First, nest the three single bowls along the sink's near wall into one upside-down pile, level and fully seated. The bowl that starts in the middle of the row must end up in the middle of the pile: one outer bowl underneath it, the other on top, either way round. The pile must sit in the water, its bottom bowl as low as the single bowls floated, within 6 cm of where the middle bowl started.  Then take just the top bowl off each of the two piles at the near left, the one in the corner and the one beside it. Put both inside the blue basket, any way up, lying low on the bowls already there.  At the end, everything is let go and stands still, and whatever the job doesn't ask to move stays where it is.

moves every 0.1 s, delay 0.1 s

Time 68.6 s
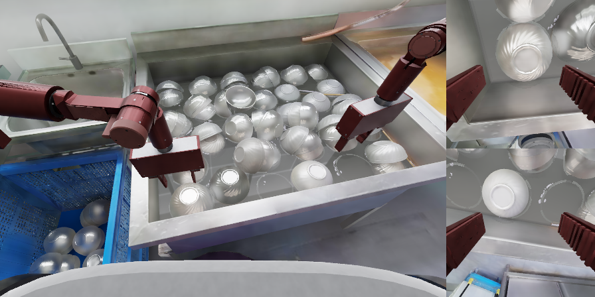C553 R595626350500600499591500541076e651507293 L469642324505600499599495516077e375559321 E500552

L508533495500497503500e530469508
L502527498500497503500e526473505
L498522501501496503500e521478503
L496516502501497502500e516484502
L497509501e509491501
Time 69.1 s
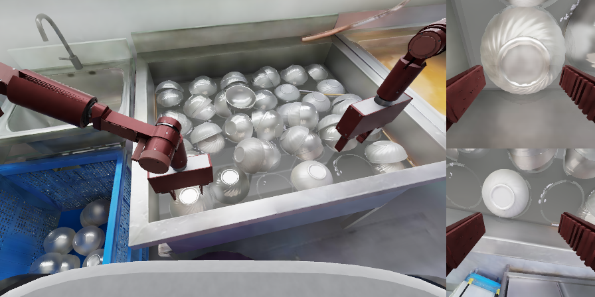C553 R595626350500600499591500541076e651507293 L472657322500600499597500523077e388545325 E500552

L499503501e504497500
hold
hold
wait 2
L501501500500499501500
L501501500
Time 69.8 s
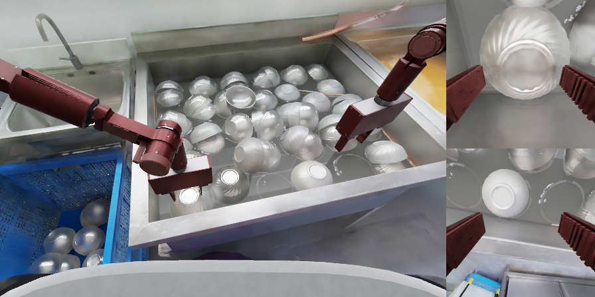C553 R595626350500600499591500541076e651507293 L472658322500600499597501524077e390542325 E500552

L502502500
L502502500
L501502500
L501502500e498509501
L501502500e498511501
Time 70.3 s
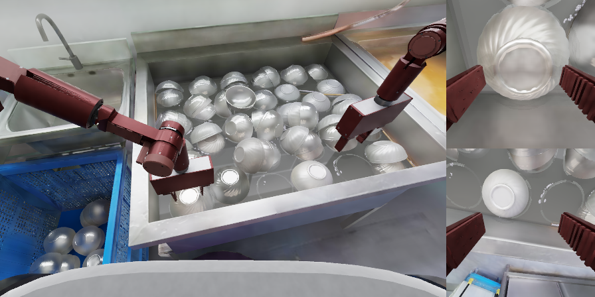C553 R595626350500600499591500541076e651507293 L472659322499600500597501524077e392543325 E500552

L501502499
L501502499
L500502500
L500502500
L500502500
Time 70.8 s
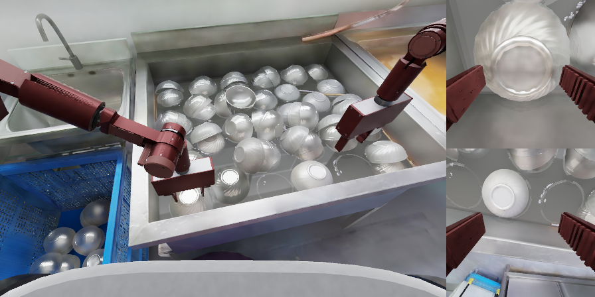C553 R595626350500600499591500541076e651507293 L473660322499600500597501524077e391545326 E500552

L500503500e498510501
L500503500e498511501
L500503500
L500502500
L500502500
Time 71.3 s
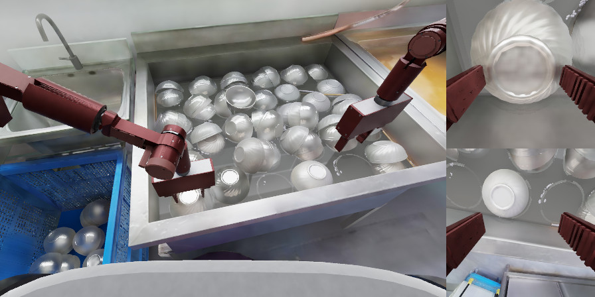C553 R595626350500600499591500541076e651507293 L473661322499600499597501524077e391548326 E500552

L500503500
L500503500
L500502500e498510500
L500500500
hold
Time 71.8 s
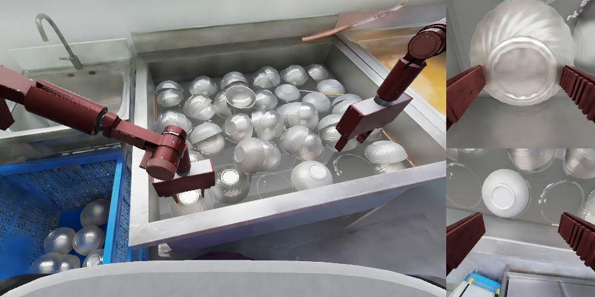C553 R595626350500600499591500541076e651507293 L473662322499600500597502524077e390550326 E500552

L500499501
hold
L500499500
L500498500
L500498500500500500494
L500499500500500500494
L500499500500500500477
L500499500500500500479e496505500
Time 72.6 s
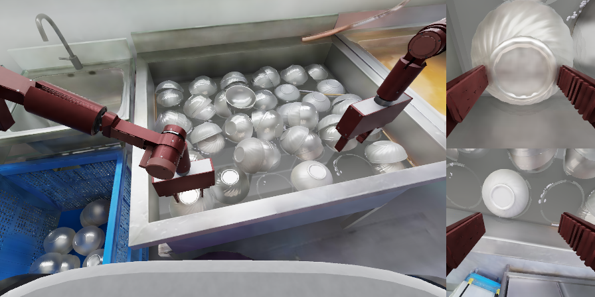C553 R595626350500600499591500541076e651507293 L473661322499600500597501524067e390551326 E500552

L500500500500500500488e497506500
L500501499500500500488
L500500500500500500488
L498485498
L495471496
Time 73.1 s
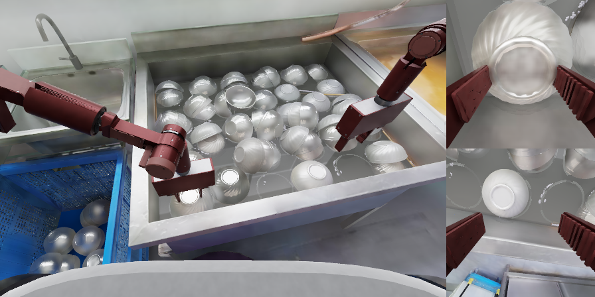C553 R595626350500600499591500541076e651507293 L473660322499600499597501524063e389550325 E500552

L496457497
L497448499
L496445501
L493446502e485479492
L488447505e480483490
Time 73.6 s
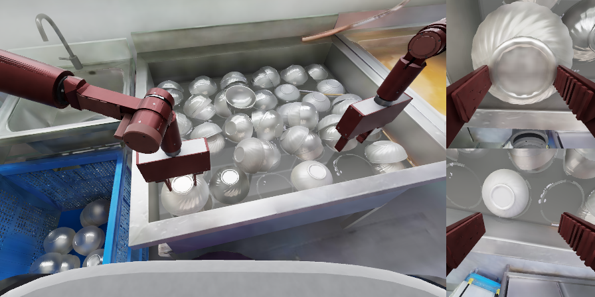C553 R595626350500600499591500541076e651507293 L470636321499600499597502524063e383538322 E500552

L483449506
L480450508
L479450509
L488472506
L497493502
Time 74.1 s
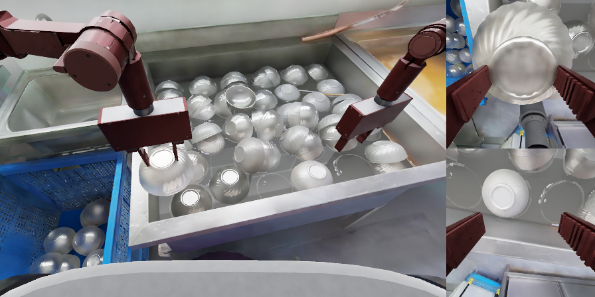C553 R595626350500600499591500541076e651507293 L461610325499600500597501524064e372529316 E500552

hold
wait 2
L499500503499500498490e495505500
L495497513498499495490e483517498
L486495525498496491490e469531494
L472497537497492488490e456545487
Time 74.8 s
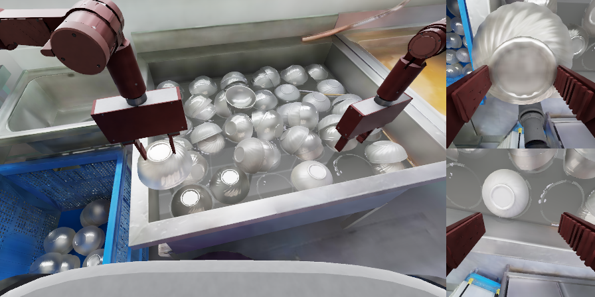C553 R595626350500600499591500540076e651507293 L459608329504600498597496525064e366533314 E500552

L453501546496489486490e447555477
L428510550496486486490e440561463
L400520547496482489490e439560449
L375532533495479492490e441556435
L354540514495477496490e446546422
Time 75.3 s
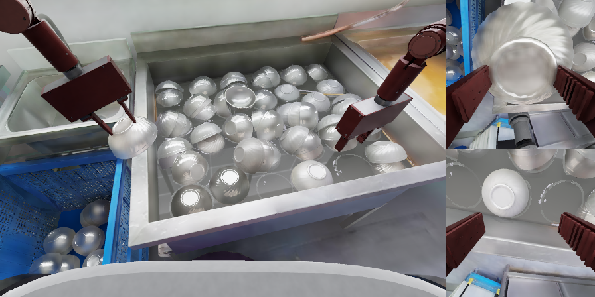C553 R595626350500600499591500541076e651507293 L422611353528596497585477548064e338560295 E500552

L341543491495477500490e453532415
L340538467494478503490e462518413
L349529448493480505490e472504418
L368518438494483507490e480494427
L392507438495486507490e487488440
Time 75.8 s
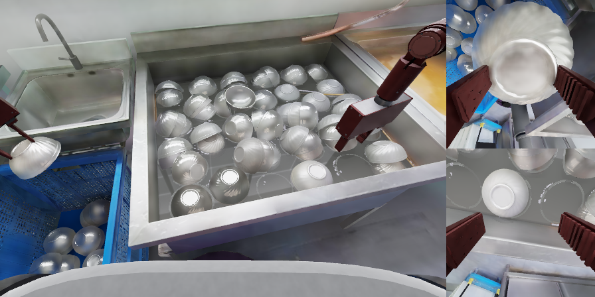C553 R595626350500600499591500541076e651507293 L342628341526597499561484578064e317573255 E500552

L422501448495490506490e493487457
L456499468497495504490e497491476
L484499488e499496491
L497500498
L500500501
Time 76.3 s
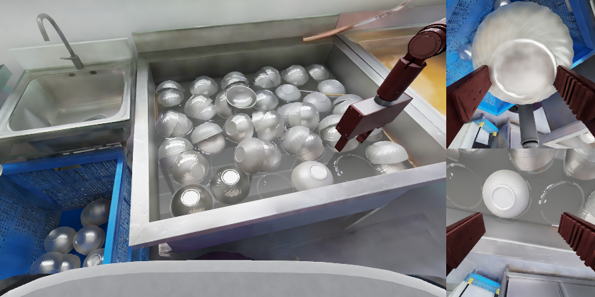C553 R595626350500600499591500541076e651507293 L314629323519598497552493585064e314569237 E500552

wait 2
L500505503e500502502
L499521511500499501490e501506508
L498543519500499503490e503513514
L498564524500499504490e505521517
L499584524501499505490e508528519
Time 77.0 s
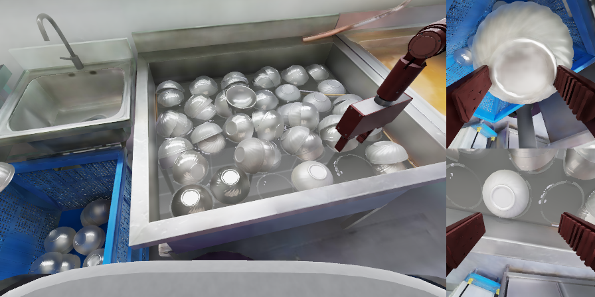C553 R595626350500600499591500541076e651507293 L313641329516599498552493585064e315574241 E500552

L502601517501501506490e511536517
L507615507500502506490e515543514
L512625494499503506490e519548509
L516627478500504506490e522551500
L523625462500506504490e525552491
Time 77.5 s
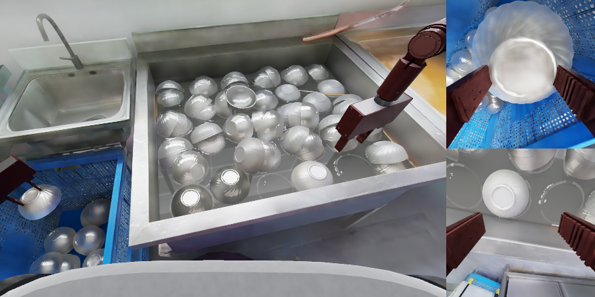C553 R595626350500600499591500540076e651507293 L316700334505600500554498584064e322594247 E500552

L528617448499507503490e526549484
L532604441499506502490e527544479
L534589437499506501490e525537476
L532570442500506500490e522528477
L526550452499504499490e517520480
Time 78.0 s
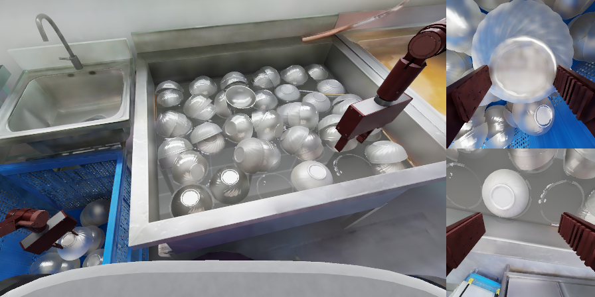C553 R595626350500600499591500541076e651507293 L331755306500600500563500577064e335617239 E500552

L515528470499502499490e510512488
L506510489e504504495
L501501498
hold
hold
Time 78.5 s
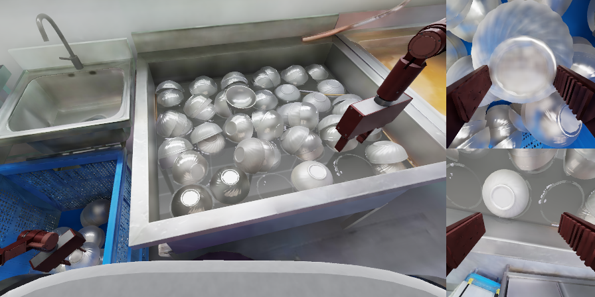C553 R595626350500600499591500541076e651507293 L336765295501600499565500576064e341623234 E500552

hold
L503510499e507507503
L511532498e521520511
L517545496e532528517
L517536496e528523514
L509515499e513510506
L503502501
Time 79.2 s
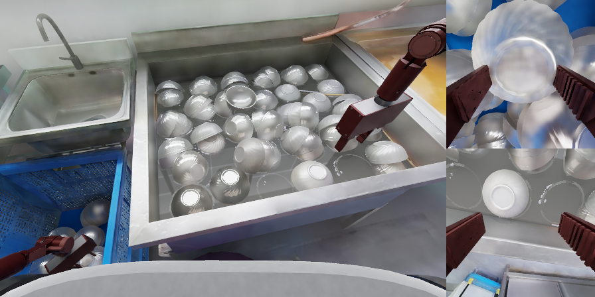C553 R595626350500600499591500541076e651507293 L342780294501600499565500576063e350631239 E500552

hold
hold
hold
L500501500
L500502500
L501502500
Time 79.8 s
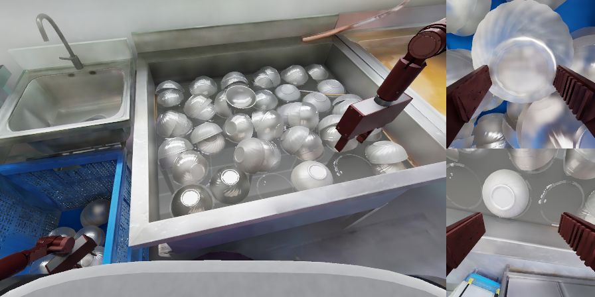C553 R595626350500600499591500541076e651507293 L341780294501600499565500576063e351631240 E500552

L501502500
L500503501
L500503501
L501502500
L501502500
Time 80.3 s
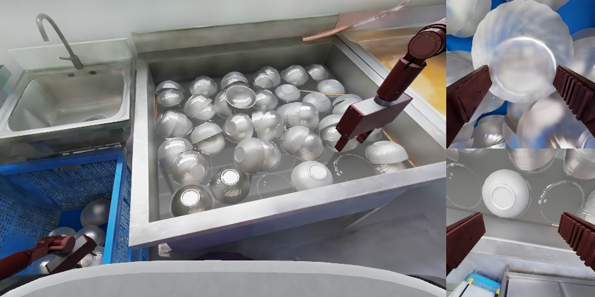C553 R595626350500600499591500541076e651507293 L341781294501600499565500576063e352632241 E500552

L500502500
L500502500
L500503500
L501503501
L501502501
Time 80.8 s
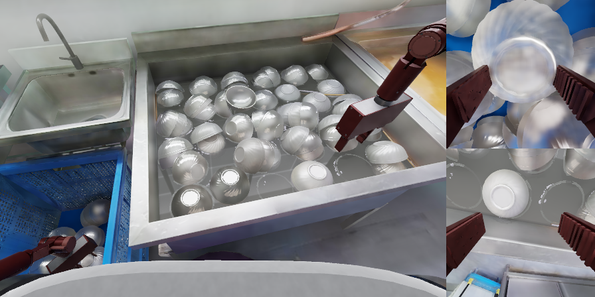C553 R595626350500600499591500541076e651507293 L341783294501600499565501576063e353633241 E500552

L501502500
L501502500
L500502500
L500502501
L500503500
